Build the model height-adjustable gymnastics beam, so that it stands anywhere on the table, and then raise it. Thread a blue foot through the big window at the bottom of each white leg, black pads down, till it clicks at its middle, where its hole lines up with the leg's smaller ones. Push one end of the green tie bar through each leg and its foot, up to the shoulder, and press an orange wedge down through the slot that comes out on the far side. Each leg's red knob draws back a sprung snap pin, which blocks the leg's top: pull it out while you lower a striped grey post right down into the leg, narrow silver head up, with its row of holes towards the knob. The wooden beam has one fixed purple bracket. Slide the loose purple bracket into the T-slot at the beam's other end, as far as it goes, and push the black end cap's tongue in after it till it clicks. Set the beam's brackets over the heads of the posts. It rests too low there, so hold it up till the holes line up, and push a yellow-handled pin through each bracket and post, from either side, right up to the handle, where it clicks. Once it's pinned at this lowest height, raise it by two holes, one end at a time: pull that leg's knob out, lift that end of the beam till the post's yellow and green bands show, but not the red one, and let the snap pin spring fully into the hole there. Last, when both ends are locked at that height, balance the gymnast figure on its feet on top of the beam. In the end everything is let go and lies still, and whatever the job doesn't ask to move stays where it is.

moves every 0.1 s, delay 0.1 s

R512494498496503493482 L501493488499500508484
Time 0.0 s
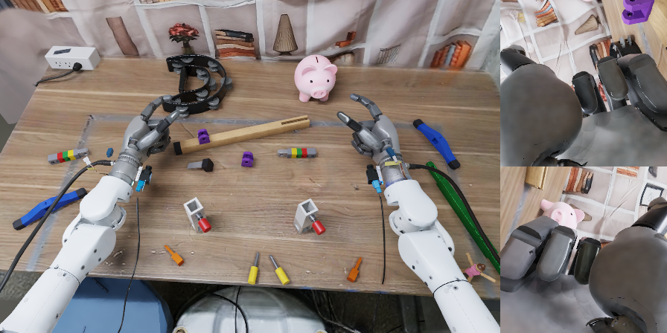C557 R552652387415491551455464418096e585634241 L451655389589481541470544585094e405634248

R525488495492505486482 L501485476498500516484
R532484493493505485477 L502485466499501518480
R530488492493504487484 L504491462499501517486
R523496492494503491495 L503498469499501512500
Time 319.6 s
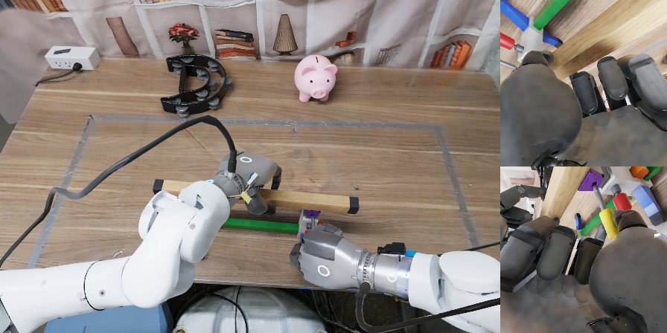C557 R527660307501570571599508490014e615601210 L507651328524597497510501600027e401622267

L500496500
L500497500
hold
hold
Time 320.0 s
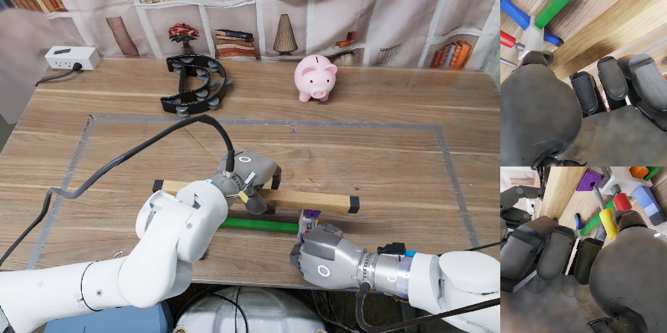C557 R527660307501570571599508490014e615601211 L507651328525597497510501600027e401622267

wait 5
R499500500499499498490
R499499500499499495490
R499498501500499494490
R497498498499499494490
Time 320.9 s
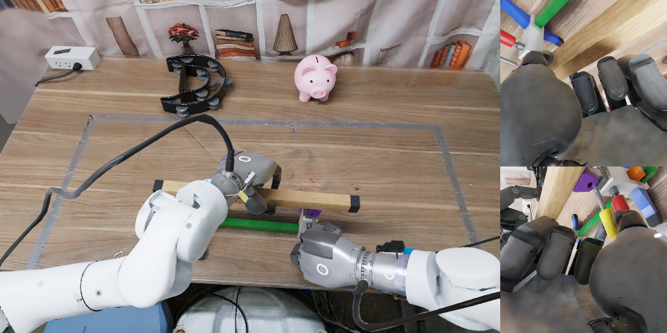C557 R527660307504571570599504490014e616600213 L507650328526597497510500600027e401622267

R498499498499499496490e499505509
R498499500e497507502
R498499500
hold
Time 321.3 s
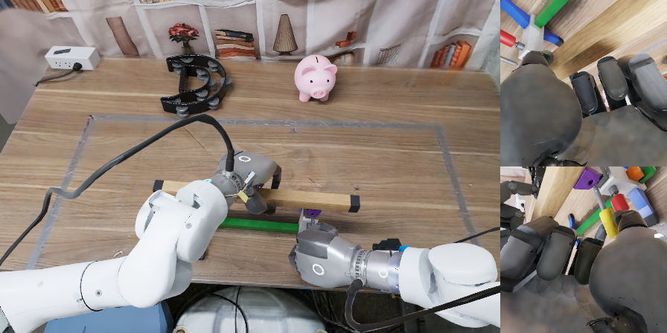C557 R527660307506571570600500491014e616601216 L507650328526597497510500600027e401622267

hold
hold
hold
R499499499 L500501500
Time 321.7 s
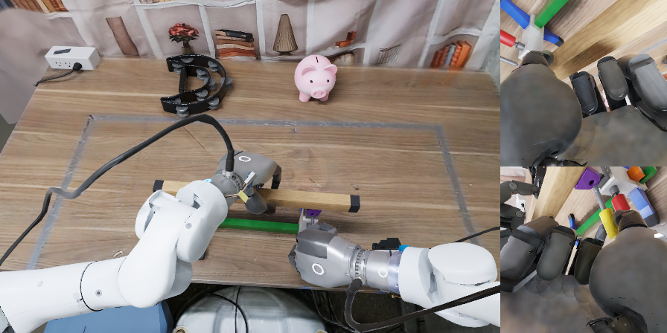C557 R526660307506571570600500491014e616601216 L507650328526597497510500600027e401622267

R499499499501501499490
R500499499e497507497 L500501500501500500490
R499499501e497508500
R500499506
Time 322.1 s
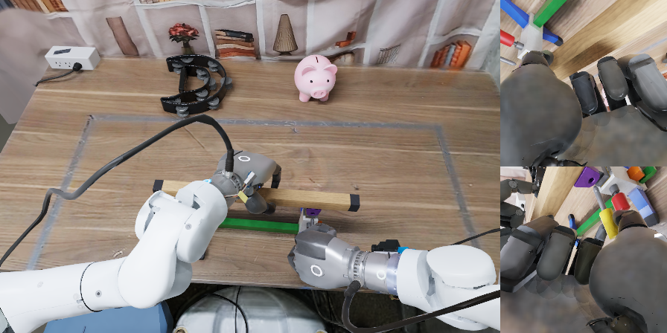C557 R526659307507571570600499491014e615602216 L507650328526597498509500600027e401622267

R501499506
R502501506
R502501507
R501500506
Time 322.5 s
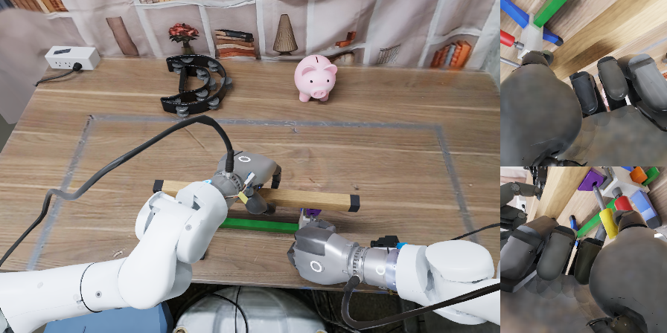C557 R526659309507571570600499491014e615603218 L507650328526597498510499600027e401622266

R501500506 Le501504495
R501500507e497506504 Le501504495
R501500507e497507503
R501499507
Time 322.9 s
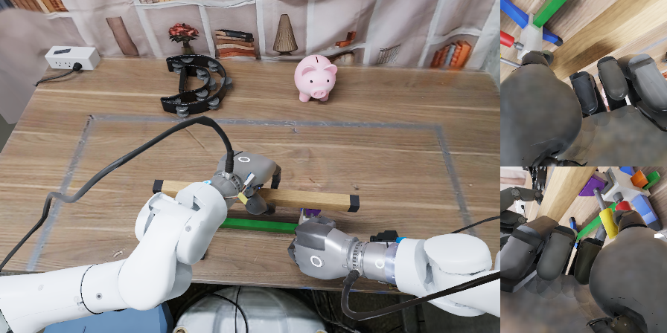C557 R526659311507571570600499491014e615604220 L506651328526597498510499600027e401623265

R501499508
R501499507
R500499506
R500500507
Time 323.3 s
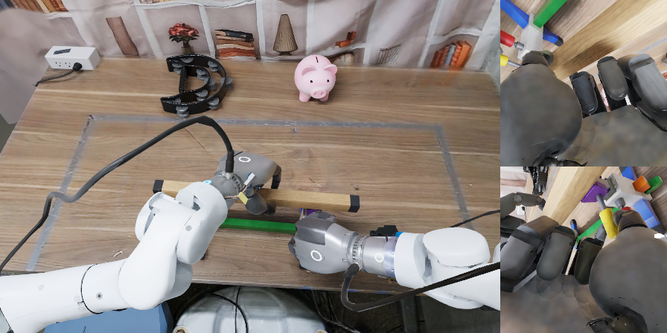C557 R527659313508571570600499491014e615605221 L507651328526597498510499600027e401623265

R500500506
R501499506
R501499507
R500499506
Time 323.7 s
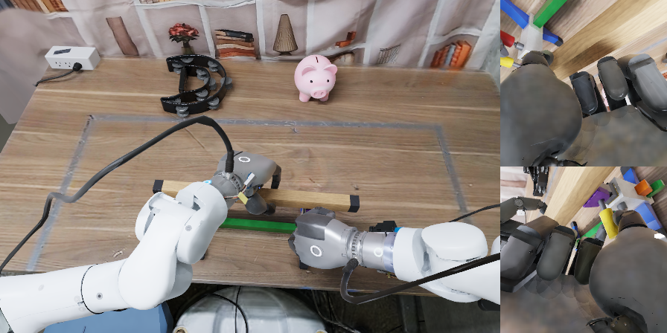C557 R527659315508571570600499491014e614605223 L507651328526597498510499600027e401623265

R500499507
R501499508
R501499507
R501499507
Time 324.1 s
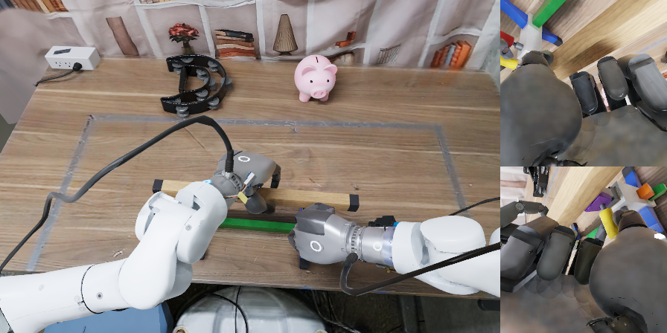C557 R527660317507571570600499491014e614605225 L506651328526597498509499600027e401623265

R501499509
R501499507
R500500505
R500499505
